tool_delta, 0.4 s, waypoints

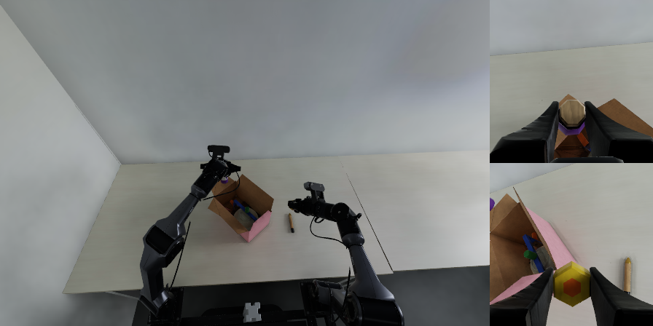R 222 740 390, -45 71 54, 88 45 15, 36. L -86 682 540, 2 76 65, 100 2 -6, 26. Camera 987, 1 77 64, 100 -2 0

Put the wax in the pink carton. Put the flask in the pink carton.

R500495499502500499490 L476553506491502509489
